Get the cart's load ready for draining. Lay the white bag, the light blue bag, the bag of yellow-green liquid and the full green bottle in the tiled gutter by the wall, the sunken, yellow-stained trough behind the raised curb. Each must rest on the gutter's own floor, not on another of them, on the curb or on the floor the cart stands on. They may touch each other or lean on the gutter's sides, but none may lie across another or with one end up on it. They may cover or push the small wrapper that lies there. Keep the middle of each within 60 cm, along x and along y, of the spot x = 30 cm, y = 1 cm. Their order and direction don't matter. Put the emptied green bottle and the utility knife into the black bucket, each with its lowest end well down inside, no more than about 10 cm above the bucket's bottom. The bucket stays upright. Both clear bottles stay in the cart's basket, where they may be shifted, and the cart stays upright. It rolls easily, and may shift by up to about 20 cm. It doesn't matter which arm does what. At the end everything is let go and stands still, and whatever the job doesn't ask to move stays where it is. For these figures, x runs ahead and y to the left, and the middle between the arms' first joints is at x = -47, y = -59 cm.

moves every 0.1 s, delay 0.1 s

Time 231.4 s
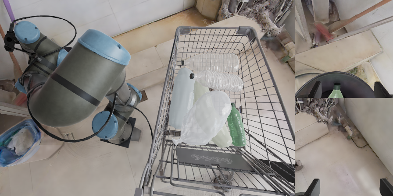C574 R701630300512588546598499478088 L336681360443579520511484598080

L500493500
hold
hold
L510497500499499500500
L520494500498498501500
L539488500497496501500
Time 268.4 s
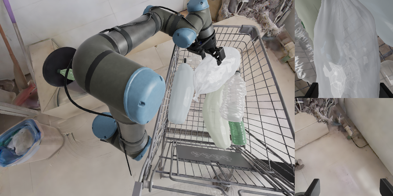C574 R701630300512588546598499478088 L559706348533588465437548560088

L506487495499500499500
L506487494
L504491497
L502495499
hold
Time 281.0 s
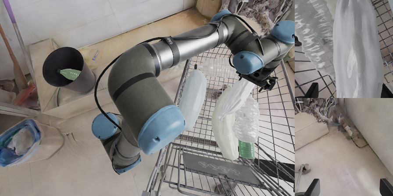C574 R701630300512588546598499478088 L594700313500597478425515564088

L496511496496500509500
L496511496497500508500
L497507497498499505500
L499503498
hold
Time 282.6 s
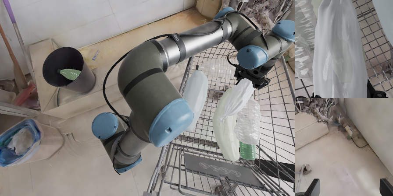C574 R701630300512588546598499478088 L589704315490596473423510563051

L499499501501500500460
L499499501501500500460
hold
hold
hold
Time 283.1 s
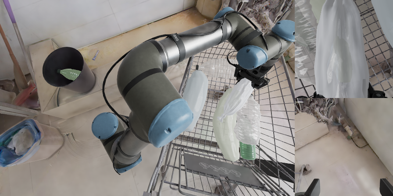C574 R701630300512588546598499478088 L588704315490596474423509563049

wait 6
L498493499502500499490
L496486497505500498490
L494478496509500496490
L494475496510500496490
L492473496509500497490
L491473496507500497490
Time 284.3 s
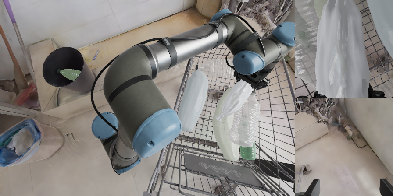C574 R701630300512588546598499478088 L585695313494599485423505564048

L487466496506500498490
L483459496505500498490
L478448495504500499490
L476443495503499498490
L473441498
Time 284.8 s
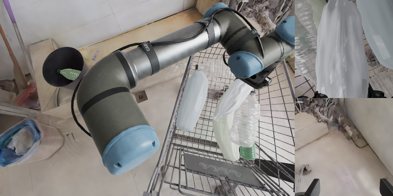C574 R701630300512588546598499478088 L576676311496600492423502564047

L473441501502498499490
L470443509
L467445514
L463449523500498500490
L461450527
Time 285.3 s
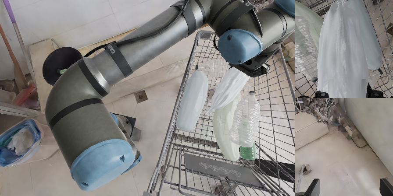C574 R701630300512588546598499478088 L561651315496600493422501563045

L459455535499498500490
L458458538
L457464542
L457466543499501500490
L456472547499502500490
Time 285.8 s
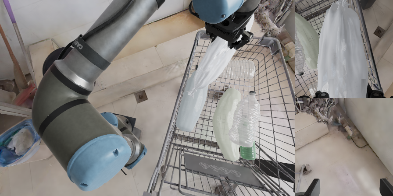C574 R701630300512588546598499478088 L542633333496600491421502561045

L456476550500504500490
L457486554501505499490
L459491556502506499490
L462502559502507499490
L465509562503507500490
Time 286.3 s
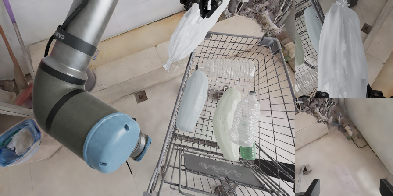C574 R701630300512588546598499478088 L522627357496600493427502568045

L470518564503508499490
L473525564503508500490
L478533562503508500490
L482537561503508500490
L486541560503508500490
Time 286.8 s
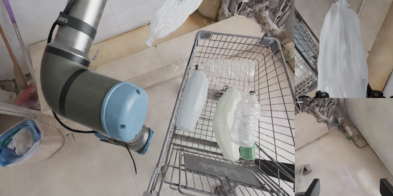C574 R701630300512588546598499478088 L510639386496600498436499577045

L486542560503508500490
L487543559504507500490
L487543559504507500490
L487543560503507500490
L487543560503508501490
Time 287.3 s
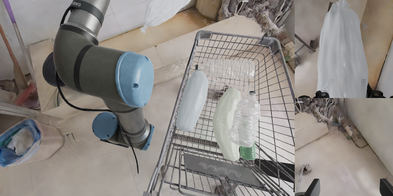C574 R701630300512588546598499478088 L504659413496600503446495584045

L487541561503507501490
L488542560504507501490
L487542561503507500490
L487542560503507500490
L487541561503507501490
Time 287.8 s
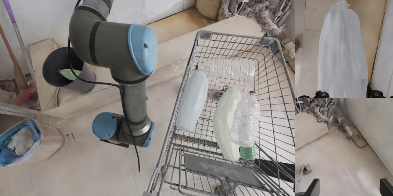C574 R701630300512588546598499478088 L498678440496600508456491589045

L488541560503507501490
L488539559503507501490
L488538556503506501490
L491532548503505501490
L492528541502504501490
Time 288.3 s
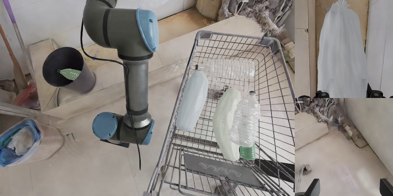C574 R701630300512588546598499478088 L493696465495599513466486593044

L494519529502503500490
L495515522
L498507511
L500503507
L500499502
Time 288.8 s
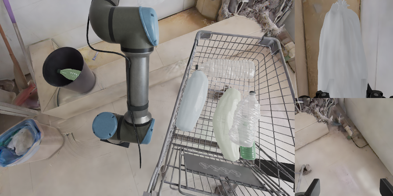C574 R701630300512588546598499478088 L491702474495599515468485594044

L500499502
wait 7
L500510504501501501490
L499519507503501501490
L498534512505500502490
L498543514505500502490
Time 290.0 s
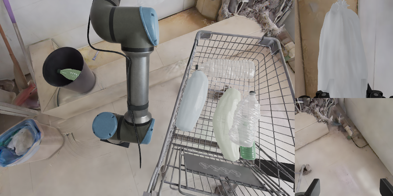C574 R701630300512588546598499478088 L491708477495598518469481593044

L497555519507500503490
L496561521508500503490
L496565522508500503490
L496565522508500503490
L496565522508500503490
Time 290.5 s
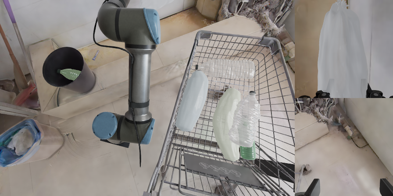C574 R701630300512588546598499478088 L489735487490595530470468590044

L496564523509500503490
L496565522508500503490
L497564521508500503490
L498559516506500503490
L499555512504500502490
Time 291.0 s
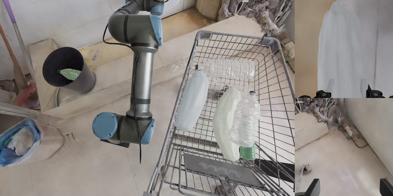C574 R701630300512588546598499478088 L487765497486590542471455585043

L499550507
L499550504502500501490
L499548501
L499548501
L501541500
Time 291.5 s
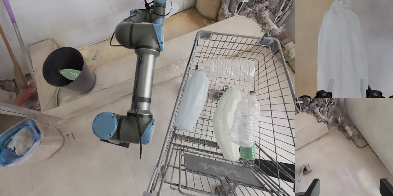C574 R701630300512588546598499478088 L487787499485588545472453584043

L501536500
L501525500
L501520500
L501516500
L500516500
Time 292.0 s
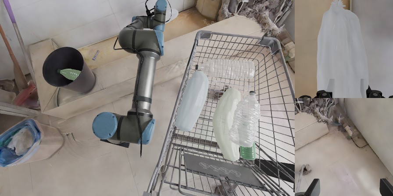C574 R701630300512588546598499478088 L487800499485588545472453584042

L500516500
L500515500
L500509500
L500503500
hold
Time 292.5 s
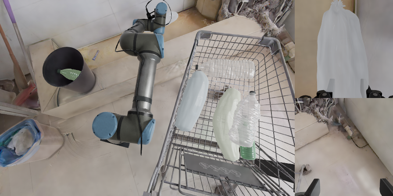C574 R701630300512588546598499478088 L487805499485588545472453584042

hold
L500502500
L500505500
L500507500
L500507500
L500505499500500500540
L500503499500500500540
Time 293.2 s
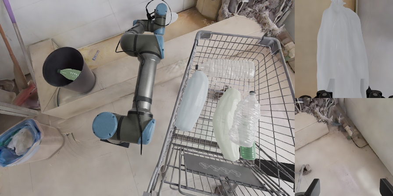C574 R701630300512588546598499478088 L487807499485588545472453583042

L500501499500500500540
L500502498499500500536
L500502499499500500523
L500501499499500500509
hold
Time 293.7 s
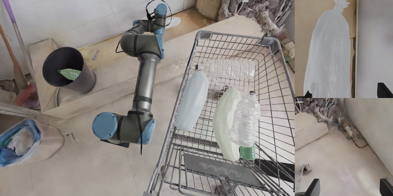C574 R701630300512588546598499478088 L487807499485588545472453583088

L500502499
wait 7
L503502491
L506503483
L509503476
L510500477
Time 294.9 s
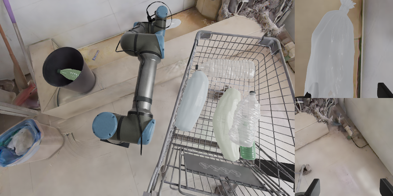C574 R701630300512588546598499478088 L488810493485588544472453584088

L510503474
L511504473
L511505473
L511505473
L510494475
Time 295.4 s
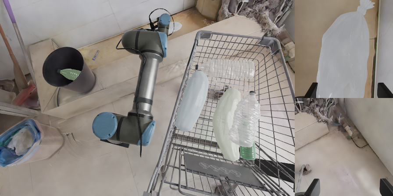C574 R701630300512588546598499478088 L493814480485589544472454584088

L510482477
L507462485
L504451490500501500500
L499438493498503500500
L497435491495505500500
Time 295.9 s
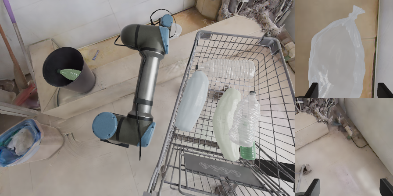C574 R701630300512588546598499478088 L495799472486589544473454585088

L493428490493506501500
L491425489492507501500
L490423487491508501500
L490424487491509500500
L490424487491509500500
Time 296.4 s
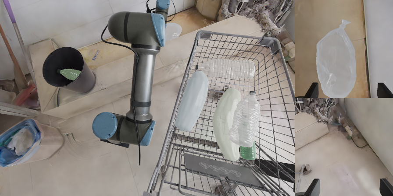C574 R701630300512588546598499478088 L491766467489594532484466593088

L489423488491509500500
L489424487491509499500
L490424487492509499500
L491432489493508499500
L492439491494507500500
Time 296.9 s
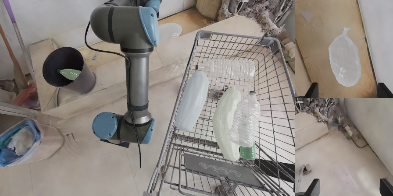C574 R701630300512588546598499478088 L486732461493598520497480598088

L494457494496505499500
L496467496497504499500
L499484498
L500491499
L500497500
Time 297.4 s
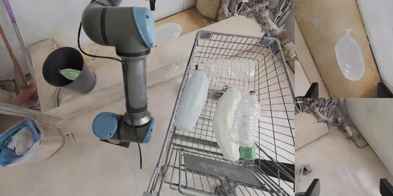C574 R701630300512588546598499478088 L484720459495599515502485599088

L500497500
L500497500
L500497500
hold
hold
hold
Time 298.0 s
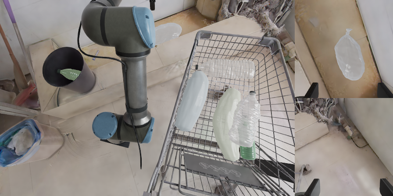C574 R701630300512588546598499478088 L484720459495599515502485599088

hold
L504494492500502500500
L507488484500503501500
L514476469499507501500
L517470461498509501500
L521462450497511501500
L523460446497512501500
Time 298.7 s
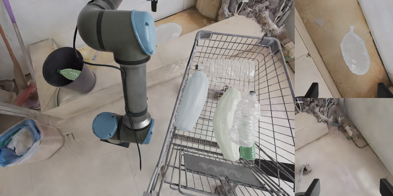C574 R701630300512588546598499478088 L490709445496599514513487598088

L524457443497513501500
L524457444497513501500
L524457444498512501500
L524457443498512500500
L523458443497513500500
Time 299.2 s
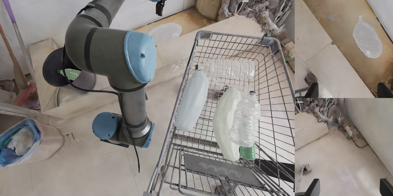C574 R701630300512588546598499478088 L501689419497599511533491594088

L524458443497513500500
L524458444497513501500
L524457443498513501500
L523457444497513500500
L523456444498513500500
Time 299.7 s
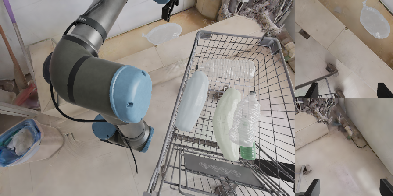C574 R701630300512588546598499478088 L512667390498600506553495584088

L524458444497512500500
L525459443498513500500
L525463441498513499500
L526466439498514499500
L527472437498513499500
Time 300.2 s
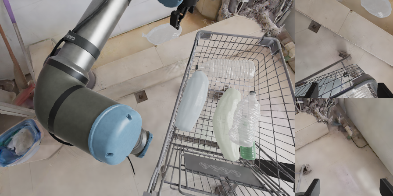C574 R701630300512588546598499478088 L523651365500600503568498573088

L527476435499513499500
L527484433499513499500
L528490431499514499500
L528499431499514499500
L528503431499513498500
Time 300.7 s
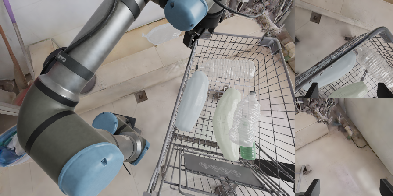C574 R701630300512588546598499478088 L535644334502600502583497556088

L527511432500512498500
L527516433500512498500
L526523434501512498500
L526526436500511497500
L526529436501511497500
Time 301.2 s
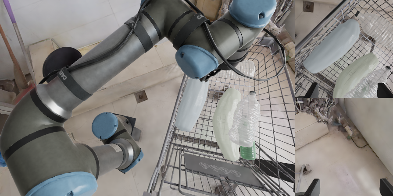C574 R701630300512588546598499478088 L547652303506600501592494539088

L525530437501511498500
L525531437501511498500
L525533438501510498500
L525533437501510498500
L525533437501511498500
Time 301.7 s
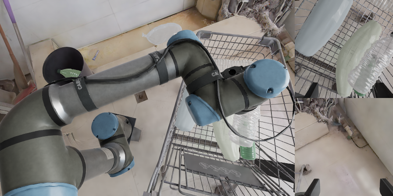C574 R701630300512588546598499478088 L559666274511599501597489523088

L524535439501511498500
L524538441502510498500
L521544450502508498500
L518548458502507498500
L513551471501505498500
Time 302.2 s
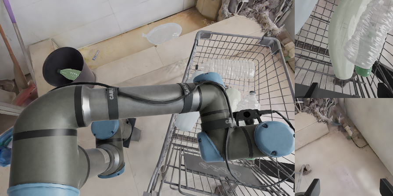C574 R701630300512588546598499478088 L570686247516599502598484507088

L511551478501504498500
L507552487
L506553491501501498500
L504553497
L503552499500500498500
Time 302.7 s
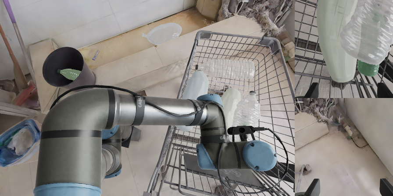C574 R701630300512588546598499478088 L573707242519598502598481504088

L501541500
L501531500500500499500
L501515500
L500508500
L499502500
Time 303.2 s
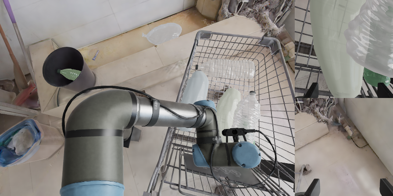C574 R701630300512588546598499478088 L574719242521598502598479504088

L499502500
hold
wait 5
L500500500500500500460
L500500500500500500460
L500500500500500500460
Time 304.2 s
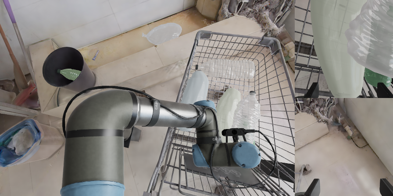C574 R701630300512588546598499478088 L574719242520598502598479504069

L500500500500500500460
L500500500500500500460
L500500500500500500460
L500500500500500500468
L500500500500500500484
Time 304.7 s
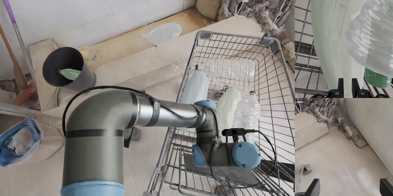C574 R701630300512588546598499478088 L574719242520598502598479504007

L500500500500500500493
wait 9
L504500501
L508500503499500501500
L511500504
L510500504498500501500
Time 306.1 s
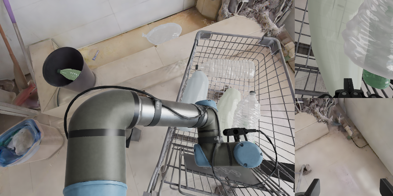C574 R701630300512588546598499478088 L576719243520598502598480504000

L510500504498499501500
L510500505497499501500
L510500511
L510500517
L510500522
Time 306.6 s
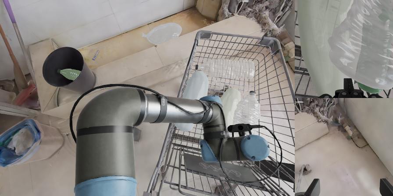C574 R701630300512588546598499478088 L580719247519598499598481505000

L510501522
L509501523
L509501523
L509500523500499499500
L509500522
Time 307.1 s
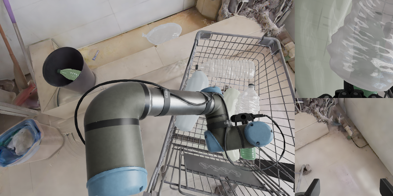C574 R701630300512588546598499478088 L584720257519598499598481506000

L510500522
L510500523
L509501521499499500500
L508501520
L505500512
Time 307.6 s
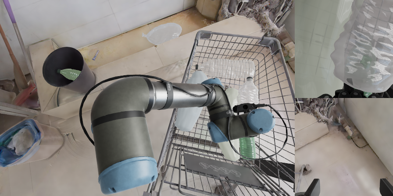C574 R701630300512588546598499478088 L588721266519598498598481507000

L503499507
L501499503
hold
hold
hold
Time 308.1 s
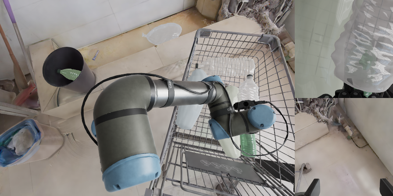C574 R701630300512588546598499478088 L589720268519598499598481507000

hold
L496497492500500499519
L491495484500500499519
L485494475500500500540
L483495472501501500540
L481498470501501500540
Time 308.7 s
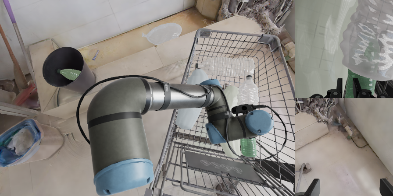C574 R701630300512588546598499478088 L584719261520598499598480507032

L482500470502501500540
L482501470502501500540
L482502470502501500529
L484501475501501500516
L488501480
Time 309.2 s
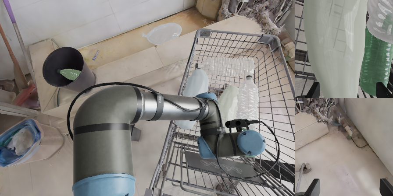C574 R701630300512588546598499478088 L576720248520598501598480505087

L493500489
L497499495
hold
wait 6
L501509501502497500500
L503518503504493499500
